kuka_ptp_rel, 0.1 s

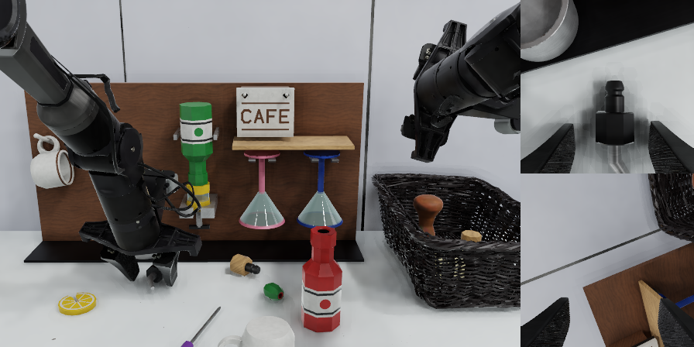R joints 22 98 -60 56 -23 57, 493 -187 250, 94 4 -33, -33 27 -90, 63. L joints -17 129 -85 1 24 1, 493 165 17, 41 -11 -91, -28 -96 -1, 50. Camera -185 29 355, 96 -2 -28, -2 -100 0

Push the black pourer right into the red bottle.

R: GRIP(63.8)
L: PTP_REL {A1 -0.12, A2 0.08, A3 -0.14, A4 0.34, A5 0.11, A6 -0.40}
L: GRIP(45.8)
